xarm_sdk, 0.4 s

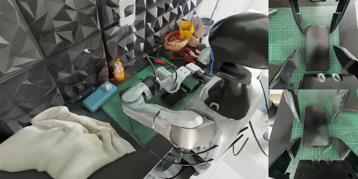R 187 -174 16, 2 71 -71, 100 -4 -1, 82. L 190 -118 33, -2 -58 -81, -100 3 1, 81. Camera -38 367 663, 45 -43 -78, -69 -73 0
right.set_servo_cartesian([186.5, -174.4, 15.9, -179.2, -45.1, 86.9])
right.set_gripper_position(843)
left.set_servo_cartesian([189.5, -118.0, 32.7, 179.4, -35.6, -91.4])
left.set_gripper_position(835)

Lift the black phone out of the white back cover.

right.set_servo_cartesian([186.9, -174.2, 15.0, -178.9, -44.3, 86.6])
right.set_gripper_position(850)
left.set_servo_cartesian([188.6, -115.7, 25.0, 179.2, -35.5, -91.3])
left.set_gripper_position(850)
